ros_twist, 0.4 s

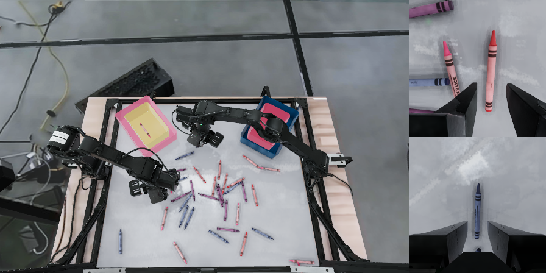R 159 18 43, 3 4 -100, -57 -82 -5, 26. L -64 204 42, 0 0 -100, -29 96 0, 25. Camera -296 10 1036, 42 0 -91, -1 -100 0

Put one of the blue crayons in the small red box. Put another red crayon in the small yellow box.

right_twist: {linear: {x: 0.003, y: 0.000, z: -0.048}, angular: {x: 0.00, y: 0.00, z: 0.00}}
right_gripper: {position: 0.026}
left_twist: {linear: {x: 0.003, y: 0.000, z: -0.045}, angular: {x: 0.00, y: 0.00, z: -0.01}}
left_gripper: {position: 0.026}
